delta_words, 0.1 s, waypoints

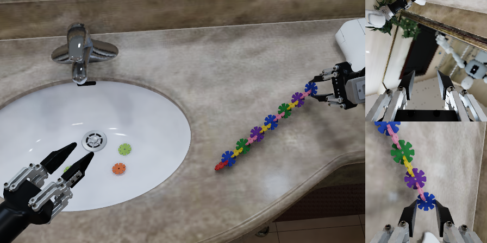R 285 917 648, -37 79 49, -20 -58 79, 31. L -155 683 365, 63 0 77, -71 39 58, 44. Camera 963, 0 85 52, 100 0 0

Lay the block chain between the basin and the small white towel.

R right 4 down 6 tipnear 2 cw 1 tipleft 1 close 14 L right 0 tipaway 0 open 1
